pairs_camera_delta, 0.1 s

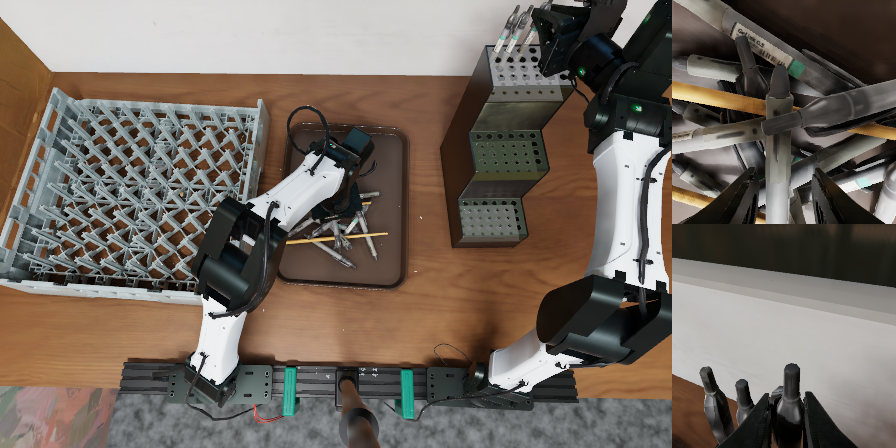R 311 -314 627, -40 -78 48, 92 -38 15, 14. L -1 -19 914, 1 34 94, 98 -19 6, 25. Camera 906, -1 -34 -94

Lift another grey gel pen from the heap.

R: position x=+0 y=-3 z=-5 rotation rx=+1.3 ry=-0.3 rz=-0.3 grip=-14 | L: grip=-1
